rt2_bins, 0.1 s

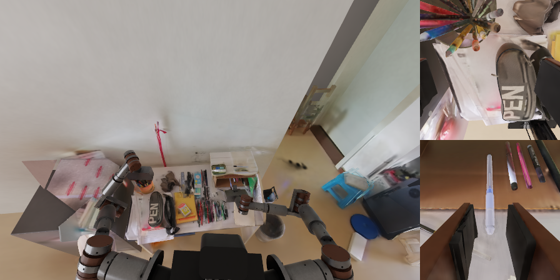R 521 -146 51, 78 8 -62, 11 -99 1, 22. L 467 444 206, 1 -1 -100, 2 -100 1, 72. Camera -67 45 1222, 67 -1 -74, 3 -100 3

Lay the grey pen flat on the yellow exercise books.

0 129 127 127 128 128 128 177 128 128 128 128 128 128 0
